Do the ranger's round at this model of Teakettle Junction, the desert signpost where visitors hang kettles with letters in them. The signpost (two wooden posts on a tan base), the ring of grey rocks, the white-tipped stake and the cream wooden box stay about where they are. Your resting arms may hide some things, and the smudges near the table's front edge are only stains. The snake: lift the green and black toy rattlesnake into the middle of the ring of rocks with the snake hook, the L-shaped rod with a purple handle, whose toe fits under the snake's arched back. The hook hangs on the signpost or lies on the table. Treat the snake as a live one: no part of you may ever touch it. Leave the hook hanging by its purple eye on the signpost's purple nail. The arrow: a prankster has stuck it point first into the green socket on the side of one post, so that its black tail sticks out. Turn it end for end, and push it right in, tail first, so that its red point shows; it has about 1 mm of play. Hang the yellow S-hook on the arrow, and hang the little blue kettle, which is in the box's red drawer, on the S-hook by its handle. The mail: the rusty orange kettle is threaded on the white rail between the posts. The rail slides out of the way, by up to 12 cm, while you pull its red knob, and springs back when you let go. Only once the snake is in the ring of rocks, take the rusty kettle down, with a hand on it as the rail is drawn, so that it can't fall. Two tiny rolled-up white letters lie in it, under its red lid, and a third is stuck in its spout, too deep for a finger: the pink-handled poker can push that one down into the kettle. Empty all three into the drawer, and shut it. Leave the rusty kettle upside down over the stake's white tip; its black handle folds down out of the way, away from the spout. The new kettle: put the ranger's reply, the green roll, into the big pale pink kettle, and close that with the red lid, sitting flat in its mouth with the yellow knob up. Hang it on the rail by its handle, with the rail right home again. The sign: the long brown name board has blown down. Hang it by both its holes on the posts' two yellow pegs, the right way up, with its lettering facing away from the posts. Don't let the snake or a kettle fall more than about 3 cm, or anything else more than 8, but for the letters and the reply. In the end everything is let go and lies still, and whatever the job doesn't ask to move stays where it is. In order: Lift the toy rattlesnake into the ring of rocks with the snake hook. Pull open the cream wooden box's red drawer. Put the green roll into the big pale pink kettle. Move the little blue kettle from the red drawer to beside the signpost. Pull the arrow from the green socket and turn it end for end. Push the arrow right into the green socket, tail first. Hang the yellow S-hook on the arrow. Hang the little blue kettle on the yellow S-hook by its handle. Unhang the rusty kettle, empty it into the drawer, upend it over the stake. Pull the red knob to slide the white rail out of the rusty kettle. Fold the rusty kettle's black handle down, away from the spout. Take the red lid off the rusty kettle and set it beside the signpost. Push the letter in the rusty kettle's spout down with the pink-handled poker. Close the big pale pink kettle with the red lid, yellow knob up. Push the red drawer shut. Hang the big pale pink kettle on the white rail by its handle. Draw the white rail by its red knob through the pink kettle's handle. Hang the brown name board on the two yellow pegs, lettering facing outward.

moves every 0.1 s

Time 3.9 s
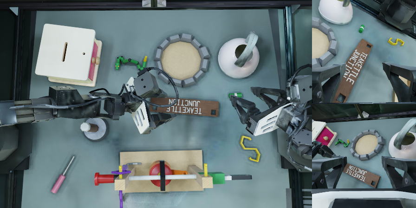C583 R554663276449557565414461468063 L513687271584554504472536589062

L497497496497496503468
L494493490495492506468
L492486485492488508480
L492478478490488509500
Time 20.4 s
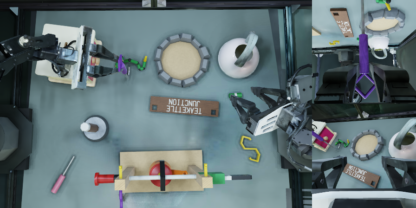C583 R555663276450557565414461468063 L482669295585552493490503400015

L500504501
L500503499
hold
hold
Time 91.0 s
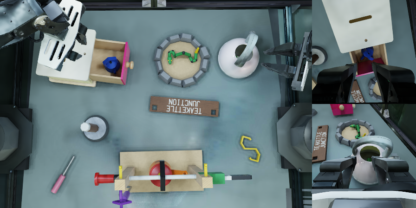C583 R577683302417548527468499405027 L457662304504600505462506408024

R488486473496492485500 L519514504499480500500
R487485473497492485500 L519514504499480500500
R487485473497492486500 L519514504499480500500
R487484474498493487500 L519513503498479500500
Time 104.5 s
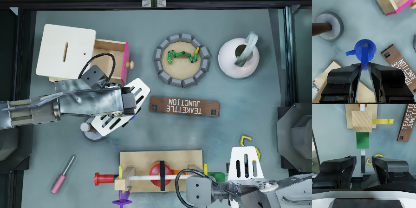C583 R544655225500600501499501400027 L483679265498600500428499431008

L506527470500523500493
L504528473500523500493
L502527476500522500493
L501519486500515501493
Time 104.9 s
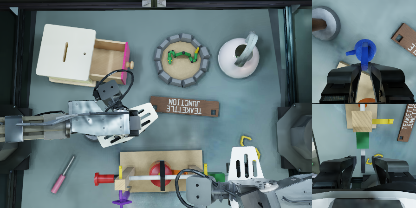C583 R544655225500600501499501400027 L485689254499600500411499455008

L500516491500512501493
L500515495500512500493
L500517496501509500493
L500517497501506500493
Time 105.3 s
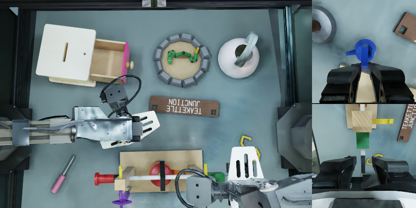C583 R544655225500600501499501400027 L485694252499600500406499466008

L500515499500503500493
L499510501
L499509501
L498509501
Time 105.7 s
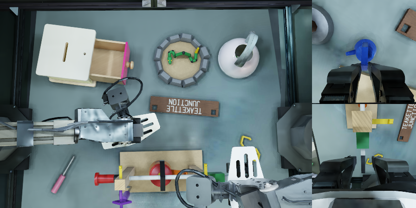C583 R544655225500600501499501400027 L485697251499600500406499467008

L498510502
L499510502
L499510501
L499507501
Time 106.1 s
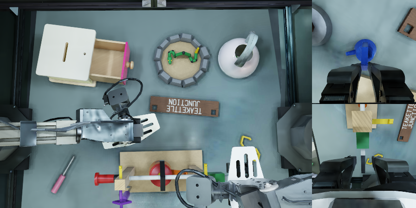C583 R544655225500600501499501400027 L485699251499600500406499467008

L499504501
L499502501
L499502501
L499502501
L499502501
L499502501
L499502501
L499502502
L499502501
L499502501
L499502501
L500502501
L499502502
L499502502501501501517
L499502502501501501517
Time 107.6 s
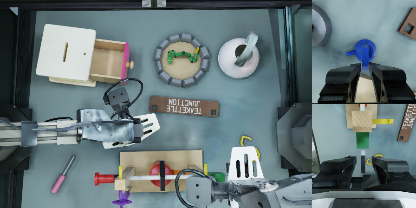C583 R544655225500600501499501400027 L485700251499600500405499468010

L499502501501500501513
hold
hold
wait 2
L501488499
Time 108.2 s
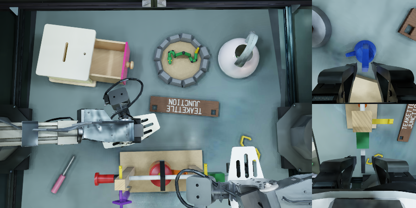C583 R544655225500600501499501400027 L485700252498600501405499468023

L501475499
L503468498498498500500
L506463498496495498500
L504465496492489500500
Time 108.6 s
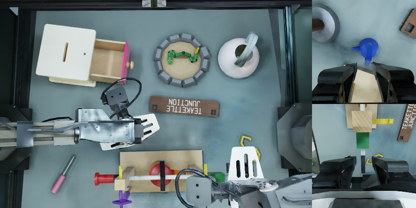C583 R544655225500600501499501400027 L484694251495600499406494467023

L503467496490484502500
L500470495489481504500
L497471494488481505500
L495471493488481505500
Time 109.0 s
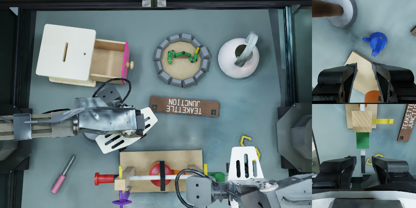C583 R544655225500600501499501400027 L482687248488598485415482450023

L494471493487481505500
L494471493488481505500
L494471493488481505500
L493471492487481505500
